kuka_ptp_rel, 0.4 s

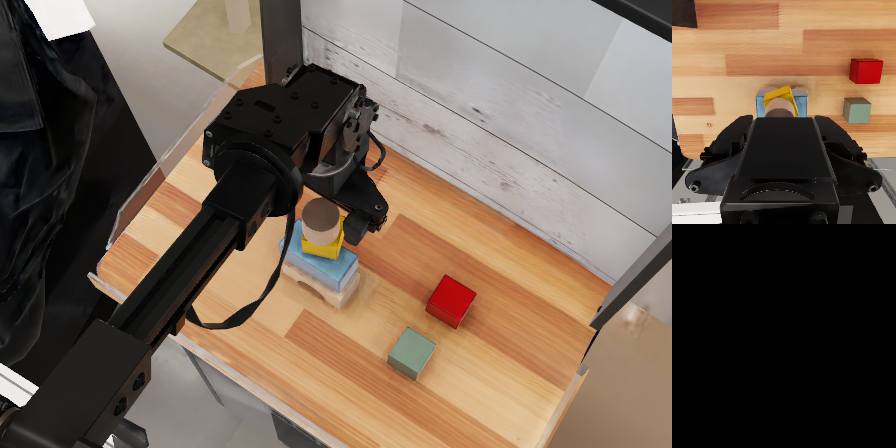R joints 7 4 18 1 69 6, 296 28 139, 1 -1 -100, -3 -100 1, 52. Camera 79 -120 773, 31 19 -93, 54 -84 0

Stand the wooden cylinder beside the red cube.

PTP_REL {A1 0.02, A2 0.17, A3 -0.74, A4 -0.01, A5 0.46, A6 -0.01}
GRIP(52.8)
